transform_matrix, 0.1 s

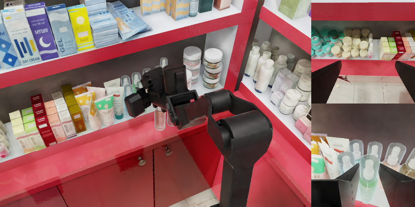R 481 -223 116, 91 23 -35, 25 -97 0, 25. L 349 238 272, 75 3 -66, 2 -100 -2, 86. Camera -125 -4 724, 63 -28 -73, -41 -91 -1
right matrix: 0.335 0.248 0.909 0.481 0.086 -0.969 0.232 -0.223 0.938 0.001 -0.346 0.116; gripper: 0.025
left matrix: 0.660 0.022 0.751 0.349 0.003 -1.000 0.027 0.238 0.751 -0.016 -0.660 0.272; gripper: 0.086

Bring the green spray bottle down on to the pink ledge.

right matrix: 0.334 0.247 0.910 0.471 0.086 -0.969 0.232 -0.221 0.939 0.001 -0.345 0.121; gripper: 0.019
left matrix: 0.660 0.021 0.751 0.349 0.002 -1.000 0.027 0.238 0.751 -0.016 -0.660 0.272
